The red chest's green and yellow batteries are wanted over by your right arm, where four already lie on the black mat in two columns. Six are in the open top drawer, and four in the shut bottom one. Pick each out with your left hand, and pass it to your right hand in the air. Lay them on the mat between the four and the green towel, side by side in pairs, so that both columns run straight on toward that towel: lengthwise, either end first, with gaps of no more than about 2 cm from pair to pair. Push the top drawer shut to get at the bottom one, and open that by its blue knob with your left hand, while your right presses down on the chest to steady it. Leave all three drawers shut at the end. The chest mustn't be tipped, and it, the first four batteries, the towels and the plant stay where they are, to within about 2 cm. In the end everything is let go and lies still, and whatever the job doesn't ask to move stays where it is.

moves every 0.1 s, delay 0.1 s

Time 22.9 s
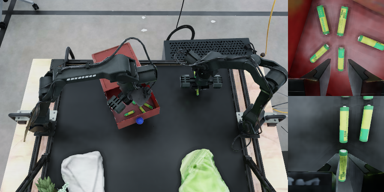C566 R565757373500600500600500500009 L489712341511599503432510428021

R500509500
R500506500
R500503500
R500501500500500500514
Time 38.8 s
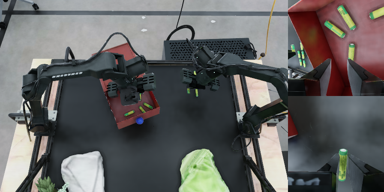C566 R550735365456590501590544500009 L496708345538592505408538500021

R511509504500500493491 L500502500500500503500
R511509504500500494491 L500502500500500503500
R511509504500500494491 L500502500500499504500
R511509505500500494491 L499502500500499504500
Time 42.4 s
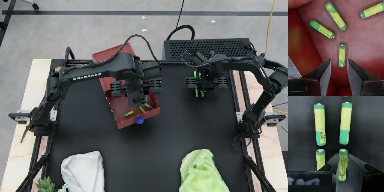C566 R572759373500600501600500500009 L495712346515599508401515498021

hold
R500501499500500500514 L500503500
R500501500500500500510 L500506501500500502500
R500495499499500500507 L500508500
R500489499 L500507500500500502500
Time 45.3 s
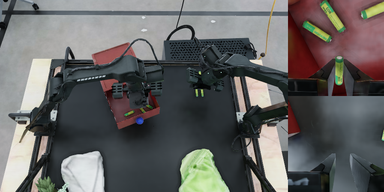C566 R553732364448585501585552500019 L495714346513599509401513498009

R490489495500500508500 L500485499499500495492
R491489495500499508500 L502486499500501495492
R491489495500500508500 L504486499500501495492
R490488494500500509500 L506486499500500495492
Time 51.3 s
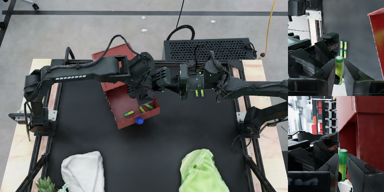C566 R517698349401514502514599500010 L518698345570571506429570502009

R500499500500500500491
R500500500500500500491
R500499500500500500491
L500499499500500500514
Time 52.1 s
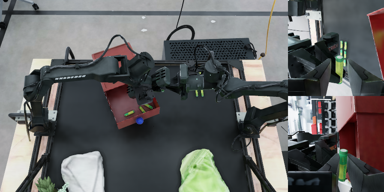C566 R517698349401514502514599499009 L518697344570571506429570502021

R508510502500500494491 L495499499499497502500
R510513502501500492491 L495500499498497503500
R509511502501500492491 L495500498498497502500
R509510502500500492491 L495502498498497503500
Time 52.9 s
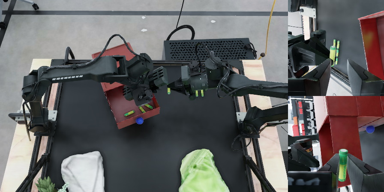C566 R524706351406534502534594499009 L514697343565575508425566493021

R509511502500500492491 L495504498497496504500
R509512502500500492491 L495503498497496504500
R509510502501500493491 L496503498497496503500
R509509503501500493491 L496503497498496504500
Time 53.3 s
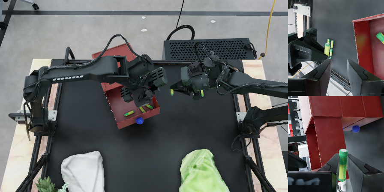C566 R528710351410544502544590499009 L512698342561579508422561487021

R509510503500500492491 L495504498497496504500
R509511503500500491491 L495504498497496504500
R509511502500500492491 L496503498497496503500
R509511503500500492491 L496504497497496504500
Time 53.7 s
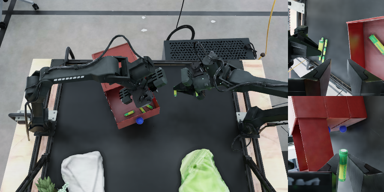C566 R532715352417555501555583499009 L510700341556582508420556480021

R509510503500500492491 L495504498497496504500
R510511502500500492491 L495504498498496504500
R509511502501500493491 L495503498498496503500
R509511502501500492491 L496504498497496503500
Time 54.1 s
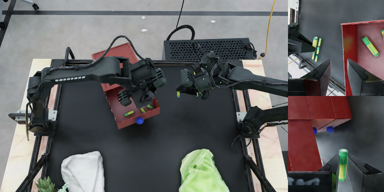C566 R535719353422563501563578499009 L508701341552585508419552475021

R509511503500500492491 L496503498497496504500
R509512502500500492491 L495503498497496504500
R509511503500500492491 L495503498497496504500
R509511503500500492491 L495504498497497503500
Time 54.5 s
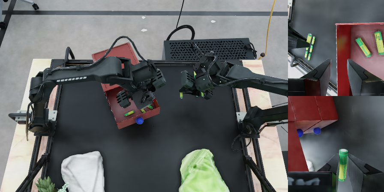C566 R539723354430571501571570499009 L506702340547588508418547468021

R509511502500500492491 L495504498498497503500
R510511502500500492491 L495504498498497503500
R509510502500500492491 L496504498498497503500
R509511503500500492491 L496504498498497503500
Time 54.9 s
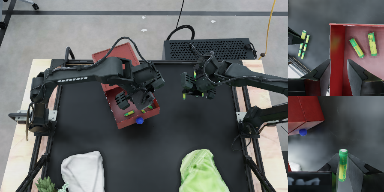C566 R543728355438579501579562499009 L505703339543590507417543464021

R509511503500500492491 L496503498498497503500
R510512503501500492491 L495503497498497502500
R509511502501500492491 L495504498498497502500
R509511502500500492491 L495504498498497503500
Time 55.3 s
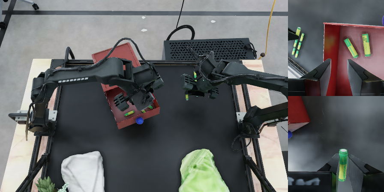C566 R547732356447585501585553499009 L503704338540592506417539459021

R509511502500500492491 L496504498498497503500
R510511503500500491491 L496504498497497504500
R509510503500500492491 L496504498497497503500
R510510503500500492491 L496504497498497503500
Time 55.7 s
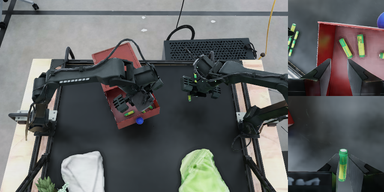C566 R551737356458591501591542499009 L501706337536593505418534455021

R510512502500500492491 L495504498498496504500
R510512502500500492491 L496504497497496504500
R509511503500500492491 L496504498497496503500
R509511503500499492491 L496505498497496503500
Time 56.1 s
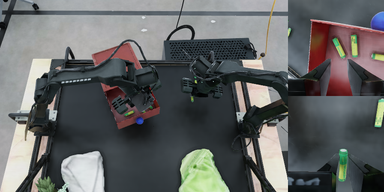C566 R555741357468595500595532499009 L499707336531595504418529450021

R509510502500499492491 L496505498497496504500
R510511502500500492491 L495505498497495505500
R510510503501500492491 L496505498497495505500
R510511503501500492491 L497504498497496504500
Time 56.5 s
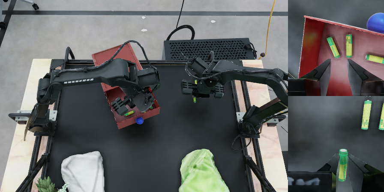C566 R559746358480598500598520499009 L498709336525597502421522443021

R509511502500500492491 L497505498497497504500
R509510502500500492491 L497505499497497504500
R507508503500500493491 L497504499498497504500
R506507502500500495491 L498503499499498503500
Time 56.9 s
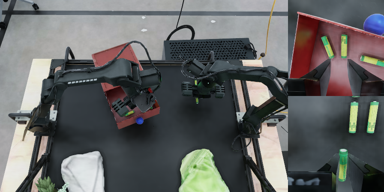C566 R562749359489599500599511499009 L497710335520598500422516439021

R503507501500500497491 L499502499
R502508501 L500501500499500502500
R502508501500500498491 L500501500
R502507501 L500502499
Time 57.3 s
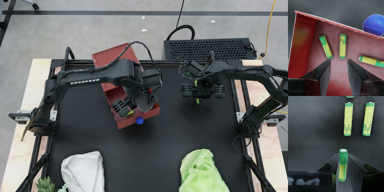C566 R564752359494600500600506499009 L497711335518598499422513438021

R501507500500500498491
R501506500
R501505500 L499500500500499501500
R501505501501500499491
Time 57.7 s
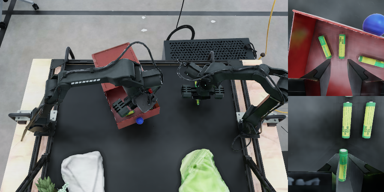C566 R564755359496600500600504500009 L497711335517599499422513438021

R501506501 L500501501
R501505500500500498491
R501505500 L500501500500500501500
R501505500 L499501500
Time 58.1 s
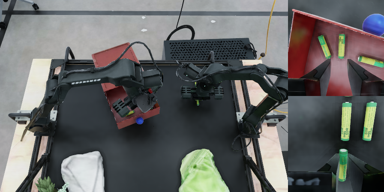C566 R565757359498600500600502500009 L496711335516599499423512438021

R501505500500500499491 L499501500
R502505500
R501505500500500498491 L500501500501500501500
R501505500
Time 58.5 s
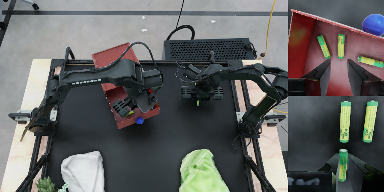C566 R565759359499600500600501500009 L496712335516599499422511438021

R500503501
hold
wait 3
R501501500500500500514 L500506501499500502500
R500501500500500500510 L500512501499500503500
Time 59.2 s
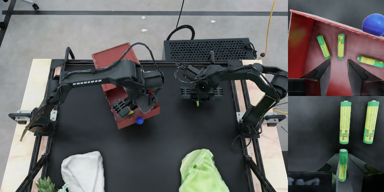C566 R565760360500600500600500500010 L496712335514599499422511438021

R500495499500500500507 L500515500500500504500
R502489499 L500515499500500504500
R500485500 L501515500500500503500
R500485500 L501514500500500503500
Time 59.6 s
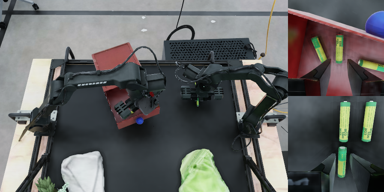C566 R565757359500600500600500500018 L496718335510600499422507438021

R497485499500500502500 L500512500
R496486497500500505500 L500508499
R493487495500500507500 L500505499
R493488494500500508500 L500503500
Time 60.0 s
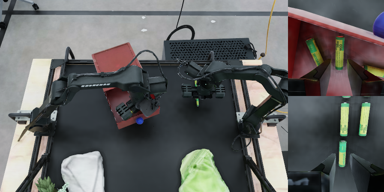C566 R564751359495600500600505500018 L496722335507600499422505438021

R492488494500500509500 L499501500500500501480
R492488494500500509500 L500501500500500501480
R492488494500500509500 L500500500500500500491
R492488494500500508500 L500500500500500500492
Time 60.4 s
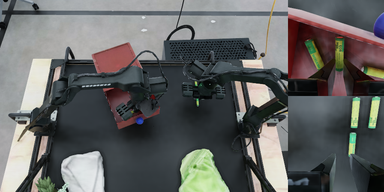C566 R561746356483598500598517499018 L496722335507600499422505438009

R492488494500499508500 L500500500500500500492
R492488493500499509500 L500494500500500498492
R492488493500500509500 L499489500500500497492
R492488493500500509500 L499485500500500496492
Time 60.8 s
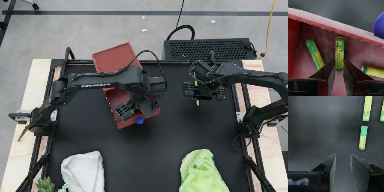C566 R558742354473596500596527500018 L496721335508600499422506438009

R492488494500500508500 L499485499500500496492
R492489494500500508500 L500485500500500496492
R493489494500500508500 L500486500500500496492
R492488493500500509500 L500485500499501496492
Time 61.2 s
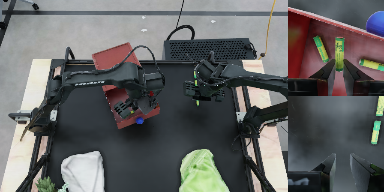C566 R555738352462592501592538500018 L496715335514599499422510438009

R492488493500500509500 L499485500499501496492
R492488493500500509500 L502486501500500496492
R493488494500500508500 L504486500500500496492
R493487494500500508500 L505486500500500495492
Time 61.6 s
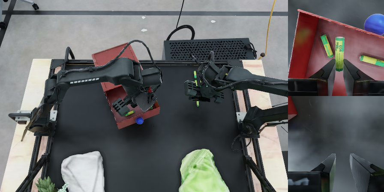C566 R551733350451587501587549500018 L497710335519598499423514438009

R493488494500500508500 L505486501500500495492
R492489494500500509500 L507488501502504493492
R492488494500500509500 L509487502504508491492
R492488493500499508500 L511491501506512490492
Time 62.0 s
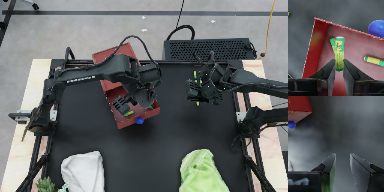C566 R548729347441581501581559500018 L500704336527596499423522440009

R493488493500499508500 L512491502506512490492
R493488494500500509500 L514493502506511491492
R493488494500500509500 L514495502506511491492
R492488494500500508500 L514495503506511491492
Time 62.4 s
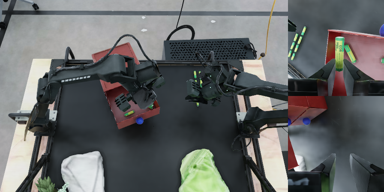C566 R545723345431572501572569500018 L505701336542591501418538457009

R492488493500500508500 L514496502506510491492
R493487494500500509500 L514496502505509492492
R493488494500500509500 L514497501505510492492
R493488494500500509500 L514497502505510492492
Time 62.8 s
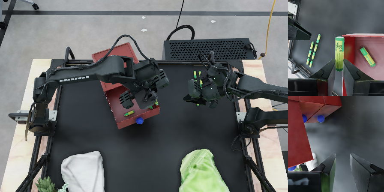C566 R542719343424565501565576500018 L511700337551586501418549470009

R493488493500500508500 L514497502505510492492
R493488494500500508500 L511497501504508494492
R493488494500500508500 L508498501503505496492
R493487494500500509500 L506498500502504497492
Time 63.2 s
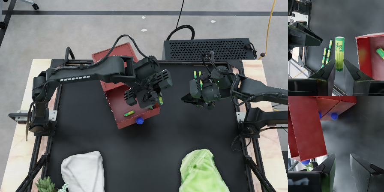C566 R539714340416554501554584501018 L516699338560580499421559484009

R493487495500500509500 L506499501502504496492
R493487494500500509504 L505499501502504497492
R493488494500500509500 L505499500502504497492
R493488494500500508500 L505498499502504497492
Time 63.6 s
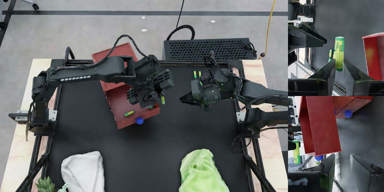C566 R536710338411545501545589501020 L518699339563578498423562488009

R493488494500500508500 L505500500501504497492
R496493496500500505500 L502500500
R496493497500500505500 L502500500501502499492
R496493497500500505500 L503499500502502499492
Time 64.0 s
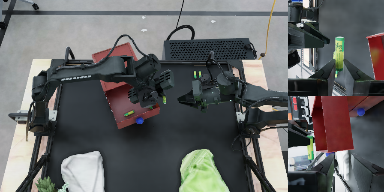C566 R533706336407536501536593501022 L519699339565576496424565492009

R495492496499500506500 L503499500501502498492
R495493496499500505500 L503498500501502498492
R496493497500501505500 L503499500501502498492
R497493497500501504500 L503499501
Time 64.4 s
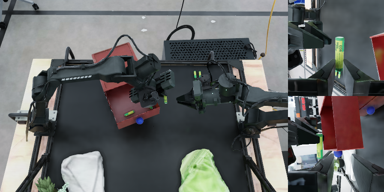C566 R531703335404529501529596500022 L520698339567574496426567495009

R498496498500500503500 L502500500501502499492
R498495498500500503500
R497496498500500503500 L501500500501502499492
R497496497500500503500 L502500499
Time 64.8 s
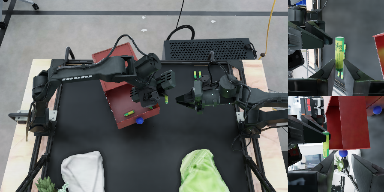C566 R530701333403524501524597501022 L521698339568573495427568498009

R498496498500500503500 L502500500
R498496498500500503500 L501499500500501499492
R498496498500500503500 L501499500
R497496497500500503500 L501500499501502499492
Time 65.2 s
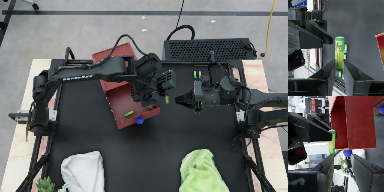C566 R529699333402520502520598501022 L522698339569573494427569498009

R497497498500500503500 L502499500
R498496498 L502500500501502499492
R498496498500500503500
R498495498500500503500 L502499500
